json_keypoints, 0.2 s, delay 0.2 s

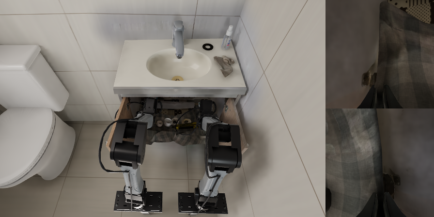R 400 -219 439, 49 -36 -80, -4 -92 39, 9. L 409 162 440, 50 36 -79, 5 -92 -39, 9. Camera -114 13 1293, 57 3 -82, 3 -100 -2
{"right": {"points": [341.7, -176.5, 534.1, 401.0, -206.1, 433.0, 399.9, -232.4, 444.2]}, "left": {"points": [349.7, 118.8, 535.2, 409.8, 148.9, 434.8, 408.5, 175.3, 446.0]}}

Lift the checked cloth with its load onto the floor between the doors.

{"right": {"points": [341.7, -176.5, 534.4, 400.9, -210.1, 435.1, 400.2, -228.5, 442.9]}, "left": {"points": [350.0, 118.9, 535.6, 410.0, 153.1, 437.0, 409.1, 171.5, 444.8]}}
